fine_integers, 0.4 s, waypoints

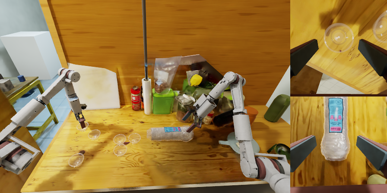R 631 -229 89, 0 46 -89, 100 2 1, 77. L 701 355 48, 0 0 -100, -78 -63 0, 76. Base. Camera 109 0 623, 83 -2 -55, -2 -100 0
63140,-22909,8894,-19388,-19771,-4725,7668,70074,35520,4838,-28310,13527,38,7648,0,0,0

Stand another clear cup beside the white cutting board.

63140,-22937,8883,-19458,-19789,-4625,7820,69992,34887,5495,-28304,13518,-51,7778,0,0,-1
